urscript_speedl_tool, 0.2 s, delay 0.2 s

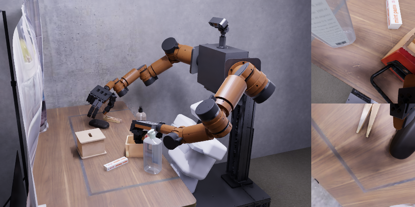R -408 809 2019, -21 97 9, 77 11 63, 103, tips -95 -60 159, -142 -169 148, -118 -190 145, -38 -91 42, -19 -109 35. L -69 832 1603, -11 99 -6, -99 -11 6, 29, tips -97 80 143, -91 110 150, -68 127 145, -37 91 42, -18 109 35. Camera 902, 0 34 94, 100 0 0

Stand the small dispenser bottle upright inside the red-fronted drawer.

speedl(in_tool([0.000, 0.000, 0.000, 0.00, 0.00, 0.00]), a=5) # right
rq_move(82) # right
set_thumb([0.000, 0.000, 0.000]) # right
set_index([0.000, 0.000, 0.000]) # right
set_middle([0.000, 0.000, 0.000]) # right
set_ring([0.000, 0.000, 0.000]) # right
set_little([0.000, 0.000, 0.000]) # right
speedl(in_tool([-0.008, -0.001, -0.084, 0.00, 0.00, 0.00]), a=5) # left
rq_move(184) # left
set_thumb([0.000, 0.000, 0.000]) # left
set_index([0.000, 0.000, 0.000]) # left
set_middle([0.000, 0.000, 0.000]) # left
set_ring([0.000, 0.000, 0.000]) # left
set_little([0.000, 0.000, 0.000]) # left
